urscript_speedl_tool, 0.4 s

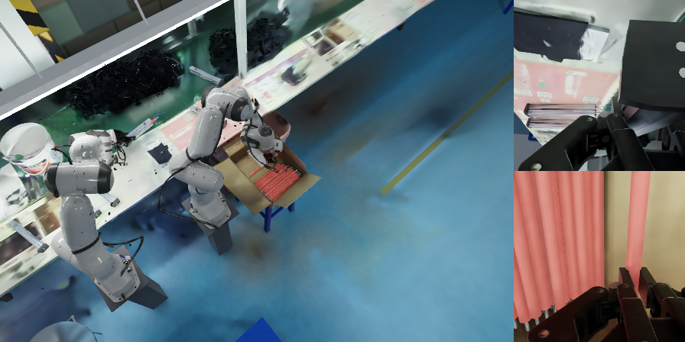R 87 1791 995, 9 99 5, -65 1 76, 14. L -652 1539 995, 45 70 56, -78 0 63, 32. Camera 1675, 1 89 46, 100 -1 0

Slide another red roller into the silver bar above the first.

speedl(in_tool([0.040, 0.061, -0.171, 0.00, 0.00, -0.01]), a=5) # right
rq_move(255) # right
speedl(in_tool([0.000, 0.000, 0.000, 0.00, 0.00, 0.00]), a=5) # left
rq_move(254) # left
